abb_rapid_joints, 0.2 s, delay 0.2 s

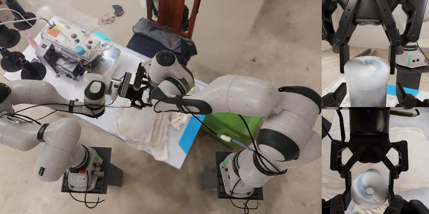R joints 53 -2 2 -132 6 140 -30, 307 55 233, 4 17 -98, 98 -17 1, 63. L joints -106 -81 109 -160 -3 166 110, 302 45 189, -17 -97 -16, -98 17 0, 87. Camera -152 -2 1289, 35 1 -94, 4 -100 0
T_ROB_R: MoveAbsJ [52.8,-1.5,2.1,-132.4,5.9,139.7,-30.0], vmax, fine, tool0;
T_ROB_R: g_MoveTo 62.8;
T_ROB_L: MoveAbsJ [-106.0,-81.5,108.8,-159.6,-3.2,165.6,110.0], vmax, fine, tool0;
T_ROB_L: g_MoveTo 87.0;

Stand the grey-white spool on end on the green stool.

T_ROB_R: MoveAbsJ [52.6,-1.9,2.2,-132.4,6.4,139.0,-30.2], vmax, fine, tool0;
T_ROB_R: g_MoveTo 22.9;
T_ROB_L: MoveAbsJ [-105.4,-80.9,109.1,-159.6,-3.1,165.1,110.1], vmax, fine, tool0;
